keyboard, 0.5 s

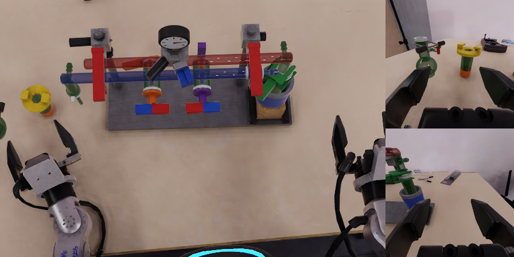R 259 762 236, -9 14 99, 100 0 9, 69. L -274 870 241, -45 2 89, 89 1 45, 81. Camera 927, 0 96 28, 100 0 0

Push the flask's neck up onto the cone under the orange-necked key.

R> a1 L> a37 r1 s5 i1 q7
